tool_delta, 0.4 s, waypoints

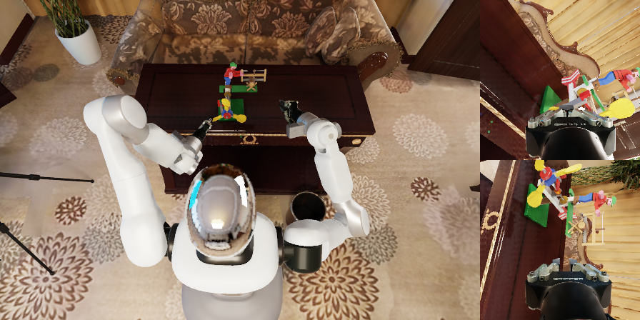R 177 863 764, -35 42 83, -10 -90 42, 18. L -117 952 760, 32 26 91, 55 -84 5, 0. Camera 1054, 1 87 49, 100 -1 0

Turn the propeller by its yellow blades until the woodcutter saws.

R501500500500500500501 L453485523500500500500
